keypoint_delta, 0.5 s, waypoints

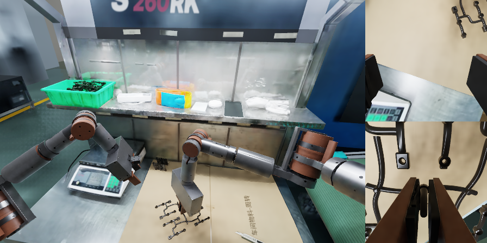R 8 610 427, -8 100 -2, 47 2 -88, 6. L -176 506 501, 42 90 10, 20 1 -98, 67. Base. Camera 714, 0 47 88, 100 -1 0

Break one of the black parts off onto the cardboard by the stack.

R510481518499500505478499511 L574540482495501504514494497 B500500499
